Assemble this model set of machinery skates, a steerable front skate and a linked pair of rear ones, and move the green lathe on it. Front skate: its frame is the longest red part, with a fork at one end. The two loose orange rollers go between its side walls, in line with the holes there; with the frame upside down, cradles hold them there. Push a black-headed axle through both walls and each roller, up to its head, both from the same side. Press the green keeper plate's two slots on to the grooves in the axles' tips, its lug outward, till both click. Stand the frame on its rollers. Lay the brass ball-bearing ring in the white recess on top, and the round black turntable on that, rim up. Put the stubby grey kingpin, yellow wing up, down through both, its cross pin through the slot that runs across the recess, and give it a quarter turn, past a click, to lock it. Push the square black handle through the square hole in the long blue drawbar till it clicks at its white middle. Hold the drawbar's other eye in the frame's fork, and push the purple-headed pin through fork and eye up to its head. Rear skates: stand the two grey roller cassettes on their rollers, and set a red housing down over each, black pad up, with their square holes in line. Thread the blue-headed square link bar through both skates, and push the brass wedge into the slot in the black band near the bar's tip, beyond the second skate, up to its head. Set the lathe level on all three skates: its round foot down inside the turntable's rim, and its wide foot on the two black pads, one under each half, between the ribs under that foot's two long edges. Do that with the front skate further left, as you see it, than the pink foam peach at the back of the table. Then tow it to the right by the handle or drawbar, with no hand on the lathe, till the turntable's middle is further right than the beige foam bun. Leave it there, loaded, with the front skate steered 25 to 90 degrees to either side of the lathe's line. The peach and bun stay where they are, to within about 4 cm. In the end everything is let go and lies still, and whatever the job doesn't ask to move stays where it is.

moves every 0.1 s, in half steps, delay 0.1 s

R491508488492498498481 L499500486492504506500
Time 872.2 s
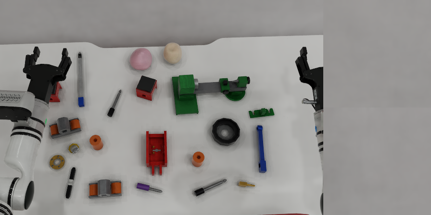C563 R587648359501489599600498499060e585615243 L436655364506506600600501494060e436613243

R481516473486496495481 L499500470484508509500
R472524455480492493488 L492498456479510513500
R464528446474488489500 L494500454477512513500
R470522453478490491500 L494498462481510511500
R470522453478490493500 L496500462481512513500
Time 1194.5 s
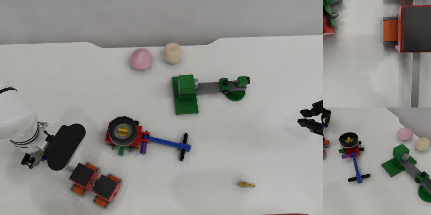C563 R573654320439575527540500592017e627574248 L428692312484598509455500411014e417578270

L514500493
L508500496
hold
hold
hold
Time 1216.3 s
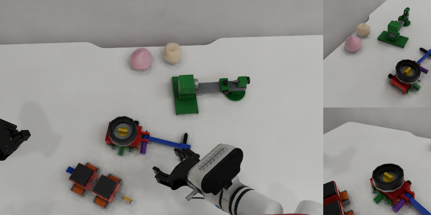C563 R504678304442563552573512567060e594614231 L434653310557574535553500415000e393574231

R512480543492518496500
R512482541494520496500
R524484553490528492500
R510480542494518496500e478502541
R512482541494520494500e482496551
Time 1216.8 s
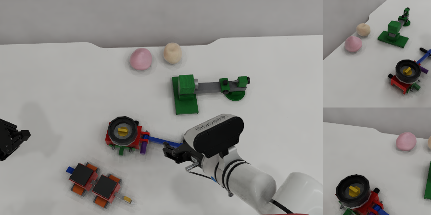C563 R509673317459571557587512547060e584617237 L434653310557574535553500415000e393574231

R526484553495526488500
R512482543498518494500
R512484541496520496500e478492547
R524488549494526494500e473486561
R514482543500518492500
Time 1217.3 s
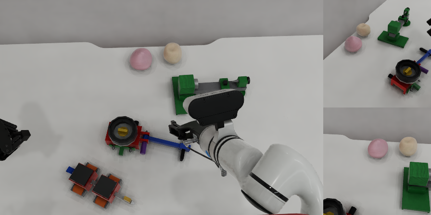C563 R515671328475576560595508529060e579616247 L434653310557574535553500415000e393574231

R510492534500516494500
R509496532500516496500e482484543
R511494532500516496500e492478550
R509496526500510494500
R505498520500508496500
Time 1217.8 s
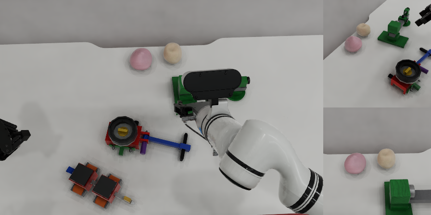C563 R519668337488576563599504514060e574612257 L434653310557574535553500415000e393574231

R501504514
R497506512e508480534
R497510512500502500500e512476541
R499508514
R498510510
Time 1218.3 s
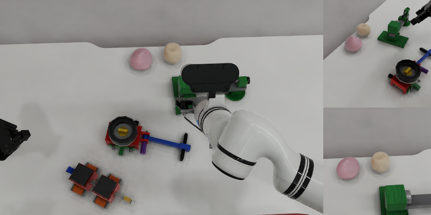C563 R520670341492577564600503510060e574609264 L434653310557574535553500415000e393574231

R496506506e505484524
R496502502e505484522
hold
hold
hold
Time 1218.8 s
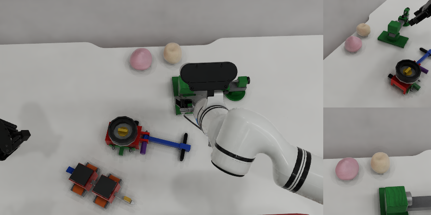C563 R520671342492577564599503510060e574607267 L434653310557574535553500415000e393574231

R495510516
R495520532500502500500
R494526548
R492528550e476470537
R494520538e484470535
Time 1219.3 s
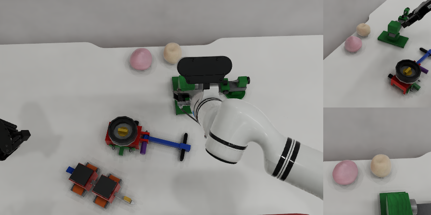C563 R518675348492577564600503509060e571605269 L434653310557574535553500415000e393574231

R501516532
R499520528
R497520522
R495512514
R495510512e489482516
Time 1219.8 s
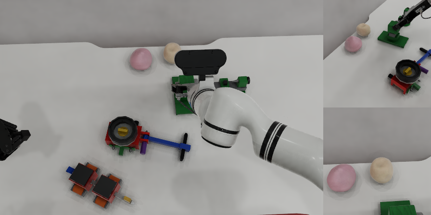C563 R518680355492577564600502509060e566601274 L434653310557574535553500415000e393574231

R495510512e489480518
R501508516
R504506510
R500508506
R496510508
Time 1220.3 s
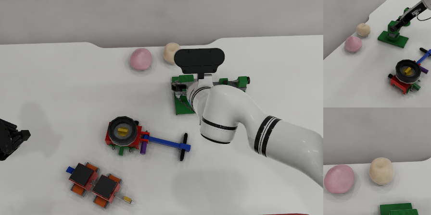C563 R518683358492577564600503509060e563598276 L434653310557574535553500415000e393574231

R496510508
R498502504500500500492e493486512
R498498500500500500492e499486512
R502496504500498498460
R500498502500500500460
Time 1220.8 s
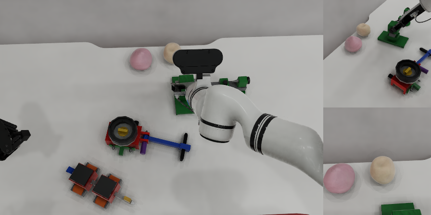C563 R517684358492577564600503509051e562597277 L434653310557574535553500415000e393574231

R500498504500500500460
R500498502500500500460
R500498502500500500460
hold
hold
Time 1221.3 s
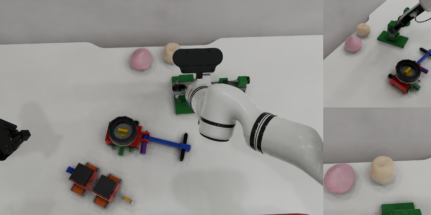C563 R517684358492577563600503509048e562597277 L434653310557574535553500415000e393574231

hold
R500480500
R500464500
R487442487498490498490
R477430473494480498490
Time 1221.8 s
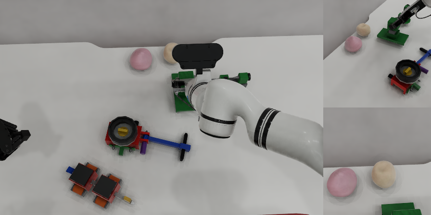C563 R517679358492577563599502510048e564595279 L434653310557574535553500415000e393574231

R458420456494470498490
R450418444494466498490
R445444442494468500490
R446470448496474500490
R452486446498478498490
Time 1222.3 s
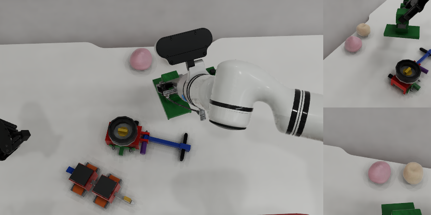C563 R505663344478581554593501537048e573588284 L434653310557574535553500415000e393574231

R466490462500484500490
R464496460498482500490
R458500452498480500490
R445498442498476500490
R460498458500482500490
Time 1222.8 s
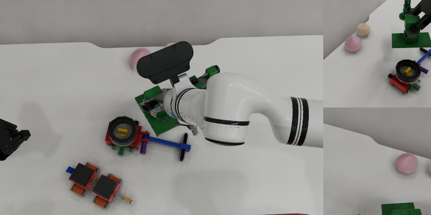C563 R496662334471582549586501550048e572587285 L434653310557574535553500415000e393574231

R460498460500482502490
R456500452500480502490
R443498441500476502490
R458498458500482502490
R460498458500482502490
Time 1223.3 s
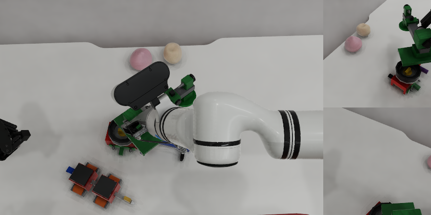C563 R485662323462582544577501564048e569587284 L434653310557574535553500415000e393574231

R456500450502478502490
R443498437502474504490
R460496458502482504490
R460496460502484504490e482492503
R454498454504480502490e478492503
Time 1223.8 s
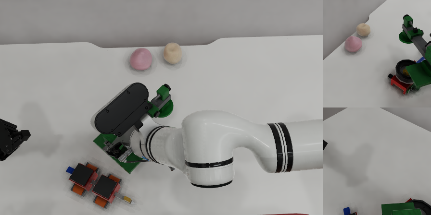C563 R476662312454581538565501576048e566588284 L434653310557574535553500415000e393574231

R443496441504474504490
R460496456502482504490
R466500464502486504490
R467502467504486504490
R466502462504486504490
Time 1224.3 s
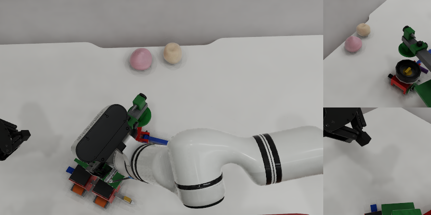C563 R467662302447579532553501585048e562587284 L434653310557574535553500415000e393574231

R473500471502488502490e482490503
R477500477502490502490e484484507
R485498487502494502490
R492506496
R492510496
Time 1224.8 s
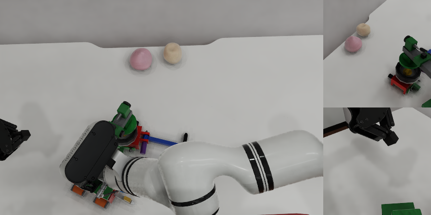C563 R462663296444577529546500589048e559587284 L434653310557574535553500415000e393574231

R494514496500498502490
R494514496
R496514496500498500490e496498500
R494510494e494496502
R494504496
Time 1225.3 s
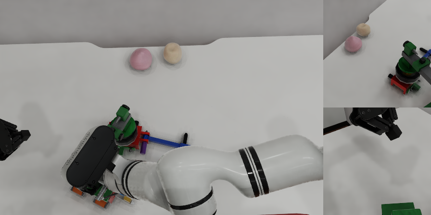C563 R461666296443577529545500589048e558588283 L434653310557574535553500415000e393574231

R496500498
R496498498
R496498498
R496498498
R496498498
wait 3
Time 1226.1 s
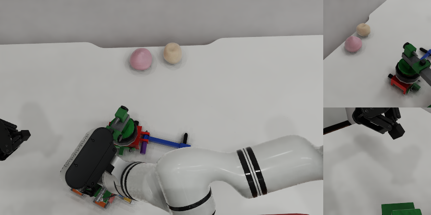C563 R461666295443577529545500589048e558588283 L434653310557574535553500415000e393574231

hold
R502506500
R504512498500498502490
R504512496
R504512498
R504512502
R504514498
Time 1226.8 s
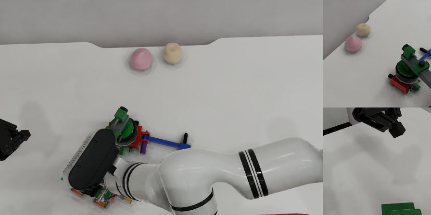C563 R461668295442576528544500590048e558589283 L434653310557574535553500415000e393574231

R502514498
R502508498
R502504498
hold
hold
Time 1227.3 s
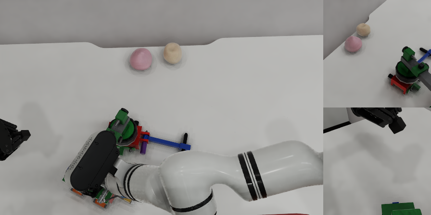C563 R461670295442577528544500590048e558590282 L434653310557574535553500415000e393574231

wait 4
R502502500500500500514
R502502500500500500513
R500502500500500500512
hold
hold
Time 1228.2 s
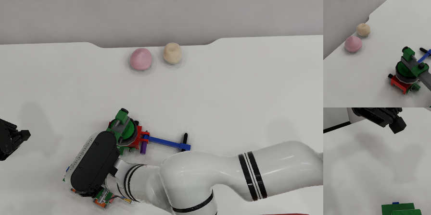C563 R461670295442576528544500590060e559590282 L434653310557574535553500415000e393574231

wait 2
R506492496
R514484493
R522474491
R526470491
R537466488
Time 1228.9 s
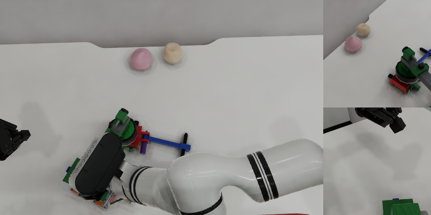C563 R464667293442577528544500590060e561589283 L434653310557574535553500415000e393574231

R547464484
R539474486
R526486491
R518492495
R516492497
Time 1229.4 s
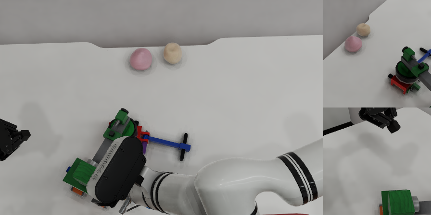C563 R472660289442576528544501590060e569587285 L434653310557574535553500415000e393574231

R514494497e514510493
R514494499e514512493
R512492499
R508492500
R504496502
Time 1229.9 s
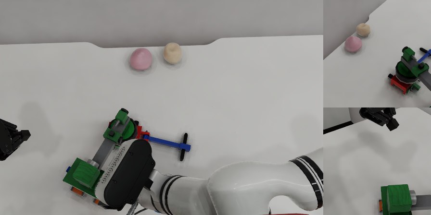C563 R475659288442577528543501590060e572588284 L434653310557574535553500415000e393574231

R502498504
hold
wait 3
R514504511500498498464
R525508517500496496464
R545518528498494494475
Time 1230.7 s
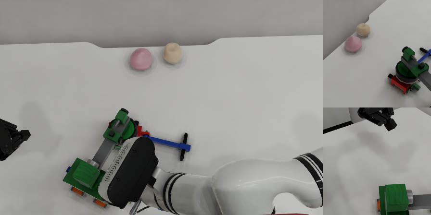C563 R477659290442577527542500591030e575586284 L434653310557574535553500415000e393574231

R557524535498492494493
R554522536498494494500e552482500
R553522532498494494500e546482498
R555520534496494496500
R564524541498492494500
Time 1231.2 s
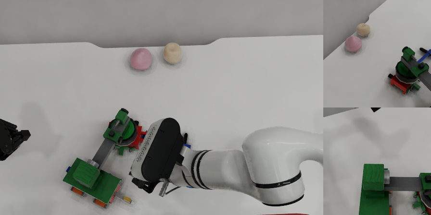C563 R489664297444580522536499593024e585581286 L434653310557574535553500415000e393574231

R562524543498492492500
R560522543498492492500e526464503
R560520543498492494500e522468501
R560522543496496496500
R562522545498492496500
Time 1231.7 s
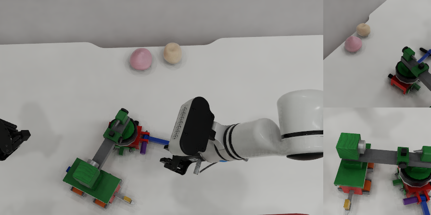C563 R504670306447584516527499596024e592571287 L434653310557574535553500415000e393574231

R558520545500492496500
R538510536
R531514525496504498500
R529516523498496496500e533552473
R531518521496500498500e529554471
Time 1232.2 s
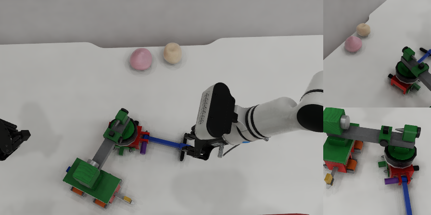C563 R515674314449585512520498598024e594568287 L434653310557574535553500415000e393574231

R523514517496500500500
R517512513
R512508511498500500500
R504510504
R496512502
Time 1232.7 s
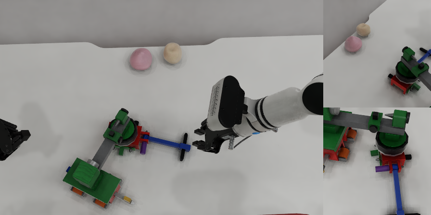C563 R521677317450586510519499598024e597576283 L434653310557574535553500415000e393574231

R492514500
R492514502e490526494
R494514504498498500500e490526494
R496510502
R496504500
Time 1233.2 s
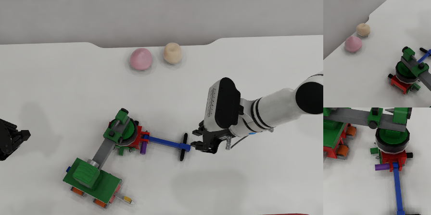C563 R520680318451586509517499598024e596580282 L434653310557574535553500415000e393574231

hold
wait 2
R484512501
R470524505
R454534508
R450536510
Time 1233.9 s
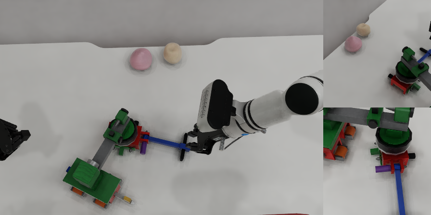C563 R516684319451587509518500598024e591583282 L434653310557574535553500415000e393574231

R464524506
R474522505
R478526507
R476524503
R486514501
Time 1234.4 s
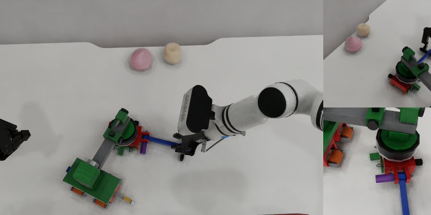C563 R508691320451586509517500598024e581590282 L434653310557574535553500415000e393574231

R490512502
R490512504
R488512501
R492506502
R494508502
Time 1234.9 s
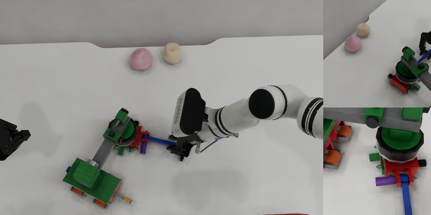C563 R506695320451586509518500598024e576593280 L434653310557574535553500415000e393574231

R492510502
R490510500
R492506500500502500490
R496502502500502500490
R498502502502500500480
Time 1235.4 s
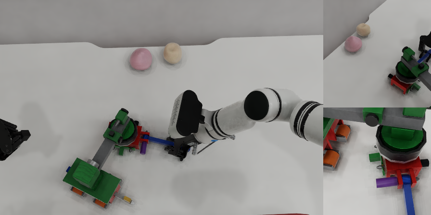C563 R505697320451586509519500598018e574594280 L434653310557574535553500415000e393574231

R498502502502498500485
R498500502500498500491
R500500500500500500491
R500500500500500500491
hold
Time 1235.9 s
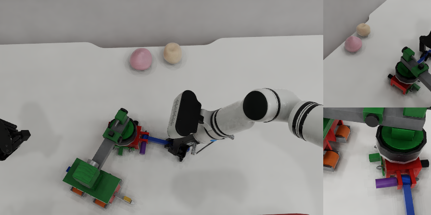C563 R504697321450586509518500598010e573594280 L434653310557574535553500415000e393574231

hold
hold
hold
R502496506498494496491
R504492510498486490491
R512492511499490488491
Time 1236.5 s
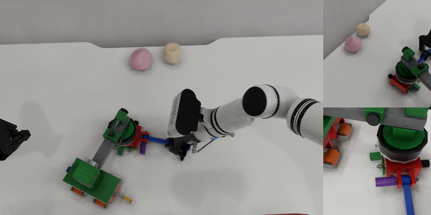C563 R505697321452587507514500599010e572594280 L434653310557574535553500415000e393574231

R518492507498494490491
R532494503501496488491
R540494502501498488491
R542494500500496492491
R544498498
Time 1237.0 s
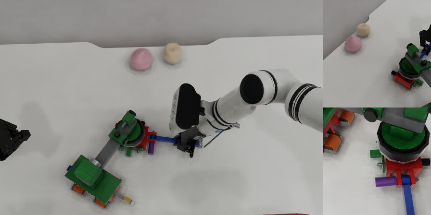C563 R511695322460592504510500599010e571590283 L434653310557574535553500415000e393574231

R548500498
R546500496
R544500498
R544500498
R546500498
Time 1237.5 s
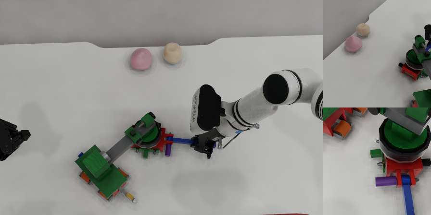C563 R521695321461592503510500600010e580589283 L434653310557574535553500415000e393574231

R546500496
R546500496
R544500498
R544500498
R544498496
